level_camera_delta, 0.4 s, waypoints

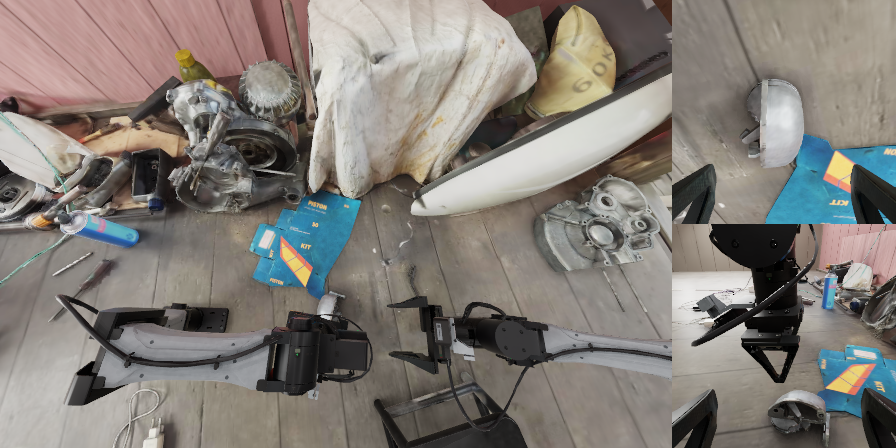R 114 504 -52, -100 4 2, 2 -2 100, 88. L -49 581 -52, 4 100 9, -99 2 17, 83. Camera 713, -2 94 34, 100 2 0

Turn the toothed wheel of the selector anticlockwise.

done
